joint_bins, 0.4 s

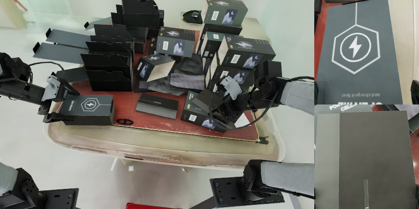R joints -10 70 37 -32 -28 -46, 271 -279 83, 45 40 -80, 67 -74 1, 96. L joints 13 99 60 -56 47 114, 296 253 86, 11 -73 -67, -97 5 -22, 98. Camera -77 0 555, 61 -8 -79, -7 -100 4

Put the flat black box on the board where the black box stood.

127 117 127 128 127 127 239 128 132 133 127 128 127 255
